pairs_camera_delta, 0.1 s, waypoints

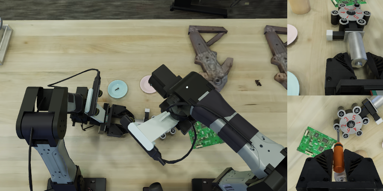R 107 83 777, 2 36 93, -68 -68 28, 20. L -46 105 907, 95 19 24, -9 92 -38, 29. Camera 893, -1 -38 -93

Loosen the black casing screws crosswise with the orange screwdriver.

R: position x=-12 y=+2 z=-12 rotation rx=-0.4 ry=+6.7 rz=+16.3 grip=-20 | L: position x=+0 y=-1 z=+0 rotation rx=-0.1 ry=+0.1 rz=+0.1 grip=-29
